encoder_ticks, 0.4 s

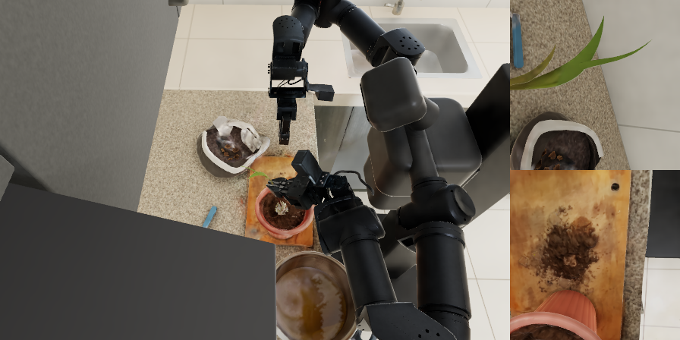R joints -96 -60 88 -129 -7 -22 73, 313 -85 219, 1 34 -94, -1 94 34, 37. L joints 59 106 60 -159 118 11 56, 344 97 236, 75 -39 -53, -46 -89 -1, 5. Camera 383 551 1054, 1 -53 -85, -100 -2 0
953,1365,3044,579,1969,1801,2876,37,2718,3258,2726,241,3388,2175,2682,5

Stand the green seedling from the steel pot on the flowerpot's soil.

953,1365,3044,579,1969,1801,2876,38,2725,3262,2722,239,3388,2171,2686,42
